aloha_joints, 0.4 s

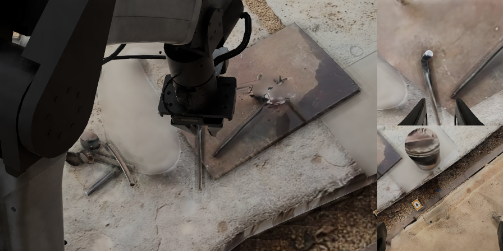R joints -14 78 98 -84 -5 -12, 274 -275 395, 44 -1 -90, -2 -100 1, 98. L joints -17 120 72 -44 2 -19, 330 115 59, -6 -2 -100, 2 -100 2, 26. Camera -1 -3 701, 45 19 -87, 17 -98 -13
[-0.305, 2.094, 1.250, -0.774, 0.034, -0.327, 0.27, -0.239, 1.355, 1.702, -1.473, -0.095, -0.206, 1.00]

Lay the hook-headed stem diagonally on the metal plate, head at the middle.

[-0.289, 2.044, 1.168, -0.695, 0.010, -0.432, 0.30, -0.239, 1.355, 1.702, -1.473, -0.095, -0.206, 1.00]
